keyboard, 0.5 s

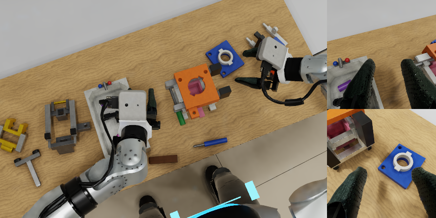R 180 858 330, -80 54 25, 31 2 95, 56. L -48 802 248, 2 49 87, 100 -1 -2, 31. Camera 951, 0 97 26, 100 0 0

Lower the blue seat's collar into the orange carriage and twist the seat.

R> a2 f8 w16 e4 l2
